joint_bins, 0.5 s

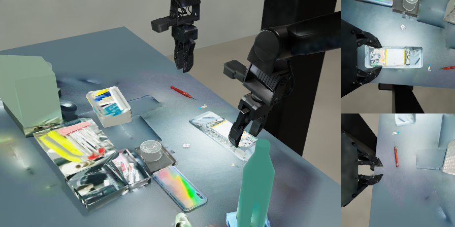R joints 45 -21 3 -125 -36 70 -23, 37 -245 59, 0 0 -100, 10 -99 0, 27. L joints -7 56 -78 -116 5 48 -8, 94 176 22, 3 -21 -98, -99 -13 0, 71. Camera 769 901 733, -43 -72 -54, -86 51 1

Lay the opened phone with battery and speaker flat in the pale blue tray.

128 128 128 128 128 128 128 66 126 125 126 133 126 126 125 74
